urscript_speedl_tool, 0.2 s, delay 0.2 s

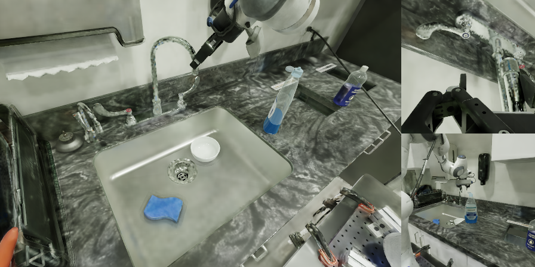R 11 266 581, -52 83 19, -36 -1 -93, 66. Camera 492, 5 70 71, 100 -8 0

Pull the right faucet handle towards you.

speedl(in_tool([0.054, -0.048, 0.006, 0.32, 0.16, -0.52]), a=5)
rq_move(65)
